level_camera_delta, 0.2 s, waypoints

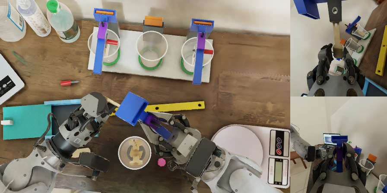R 4 716 74, -79 -35 51, 54 0 84, 19. L -87 810 117, 72 -18 67, 44 87 -23, 30. Camera 1007, 0 99 16, 100 0 0

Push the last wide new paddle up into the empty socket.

R500500500500500500481 L503498497500500500490
